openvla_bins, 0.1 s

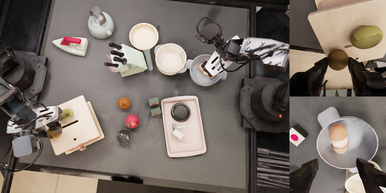R 238 -122 812, -15 1 99, -72 69 -11, 63. L -285 114 708, 21 57 80, 96 -28 -6, 38. Camera 856, 1 -22 -97

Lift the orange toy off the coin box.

127 127 126 128 127 128 253 129 128 125 128 128 128 0
